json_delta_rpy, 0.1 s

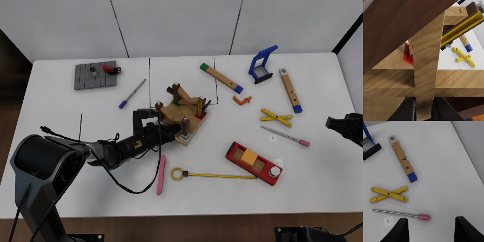R 242 -380 319, 65 -23 -72, -31 -95 2, 36. L 344 30 92, 51 -78 -36, -40 -59 70, 12. Camera 1 4 861, 43 1 -90, -3 -100 -2

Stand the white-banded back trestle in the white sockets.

{"right": {"grip": 0.37}, "left": {"position": {"x": 0.7, "y": -0.2, "z": -1.7}, "rotation": {"roll": -0.2, "pitch": -0.3, "yaw": -0.1}, "grip": 0.00}}
